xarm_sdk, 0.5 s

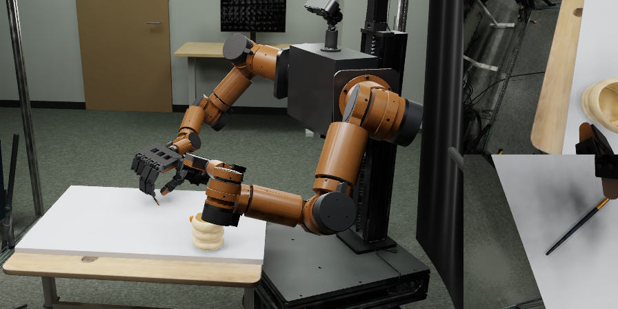R 531 -171 44, 13 5 -99, -99 -8 -14, 31, tips -96 -78 145, -91 -107 147, -67 -125 145, -37 -91 42, -19 -109 35. L 444 211 162, 14 11 -98, 48 -87 -3, 151, tips -93 47 166, -182 207 116, -158 230 113, -37 91 42, -19 109 35. Camera 906 1673 879, -32 -88 -34, -94 35 0
right.set_servo_cartesian([530.6, -171.2, 43.8, -172.0, 2.1, -84.9])
right.set_gripper_position(175)
right.move_thumb(-95.6, -78.4, 144.5)
right.move_index(-90.5, -107.3, 147.2)
right.move_middle(-67.0, -124.5, 144.6)
right.move_ring(-37.4, -90.5, 42.3)
right.move_little(-18.7, -108.8, 35.2)
left.set_servo_cartesian([444.1, 211.2, 161.7, -178.3, -10.3, 28.7])
left.set_gripper_position(850)
left.move_thumb(-93.2, 47.4, 166.2)
left.move_index(-182.0, 206.6, 115.8)
left.move_middle(-157.6, 229.8, 112.5)
left.move_ring(-37.1, 90.8, 42.3)
left.move_little(-18.6, 109.2, 34.7)

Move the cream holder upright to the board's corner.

right.set_servo_cartesian([530.7, -171.3, 43.6, -172.1, 2.2, -84.9])
right.set_gripper_position(167)
right.move_index(-90.9, -107.5, 146.5)
right.move_middle(-67.1, -124.6, 144.6)
right.move_ring(-37.7, -90.7, 42.0)
right.move_little(-19.1, -109.0, 34.6)
left.set_servo_cartesian([454.7, 217.0, 104.2, -178.0, -9.8, 28.2])
left.set_gripper_position(845)
left.move_thumb(-93.2, 47.6, 166.1)
left.move_index(-181.7, 206.3, 116.3)
left.move_middle(-157.3, 229.6, 112.9)
left.move_ring(-37.2, 90.8, 42.3)
left.move_little(-18.9, 109.4, 34.1)
